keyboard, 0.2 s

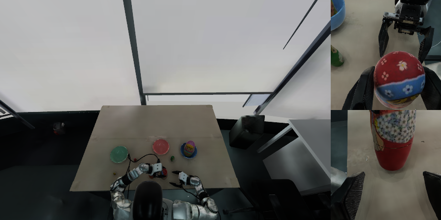R 68 1036 254, -93 27 25, 26 2 97, 68. L 15 973 272, 87 50 2, 3 -1 -100, 45. Camera 1077, 1 76 65, 100 -2 0

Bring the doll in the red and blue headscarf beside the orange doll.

L> f4 x11
